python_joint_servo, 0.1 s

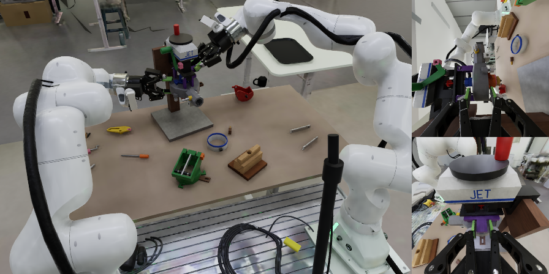R joints 146 -49 -106 -85 13 119 -81, 609 -16 282, -20 84 -51, 97 23 -1, 35. L joints -2 41 -5 -83 -81 79 -145, 613 80 211, -32 -95 1, 1 -1 -100, 53. Camera -397 231 834, 72 -21 -66, -28 -96 0
right.servo_j([2.542, -0.849, -1.854, -1.485, 0.223, 2.083, -1.415])
right.gripper.move(0.035)
left.servo_j([-0.030, 0.708, -0.085, -1.448, -1.409, 1.384, -2.533])
left.gripper.move(0.053)

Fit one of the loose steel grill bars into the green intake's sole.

right.servo_j([2.519, -0.842, -1.849, -1.472, 0.228, 2.050, -1.418])
right.gripper.move(0.036)
left.servo_j([-0.017, 0.716, -0.080, -1.434, -1.399, 1.366, -2.537])
